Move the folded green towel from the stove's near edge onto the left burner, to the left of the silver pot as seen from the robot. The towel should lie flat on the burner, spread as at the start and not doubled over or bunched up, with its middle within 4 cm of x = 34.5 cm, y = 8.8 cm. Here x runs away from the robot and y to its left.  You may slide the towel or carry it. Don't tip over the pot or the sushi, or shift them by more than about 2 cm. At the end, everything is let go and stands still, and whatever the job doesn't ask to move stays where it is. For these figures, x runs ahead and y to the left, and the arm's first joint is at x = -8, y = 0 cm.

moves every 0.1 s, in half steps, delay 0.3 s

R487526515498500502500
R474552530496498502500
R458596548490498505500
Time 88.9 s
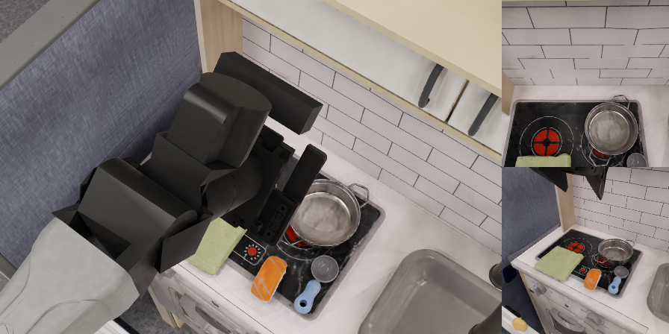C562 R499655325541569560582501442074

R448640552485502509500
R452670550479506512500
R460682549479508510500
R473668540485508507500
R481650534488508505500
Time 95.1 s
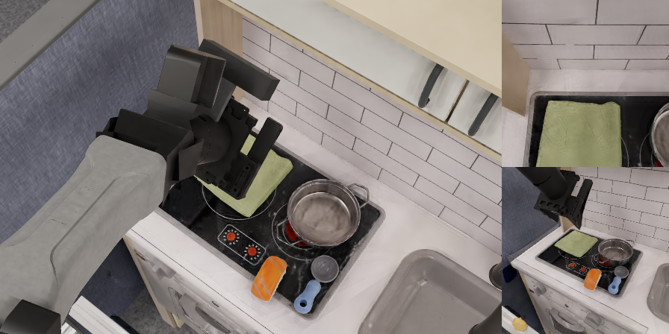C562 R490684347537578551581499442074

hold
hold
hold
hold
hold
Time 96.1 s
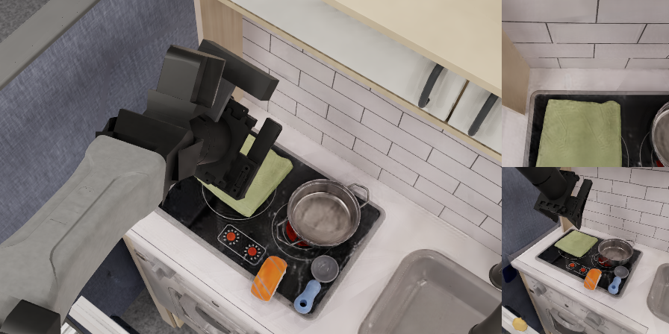C562 R490684347537578551581499442074

hold
hold
hold
hold
hold
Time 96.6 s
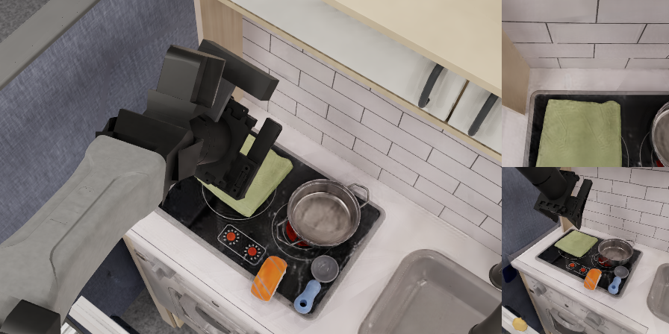C562 R490684347537578551581499442074

done
